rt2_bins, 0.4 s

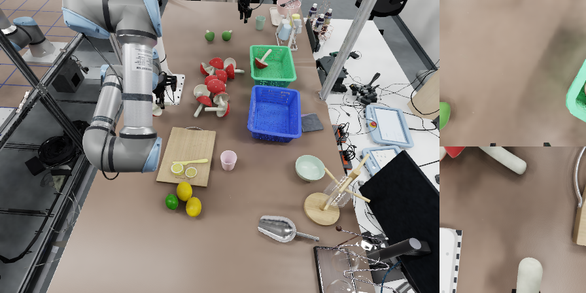R 66 -240 97, 0 0 -100, 9 -100 0, 20. L 485 423 238, 0 0 -100, 49 -87 0, 52. Camera 420 -1130 1011, -3 57 -82, 100 6 1

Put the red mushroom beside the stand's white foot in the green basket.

0 129 129 130 128 128 128 255 128 128 128 128 128 128 105
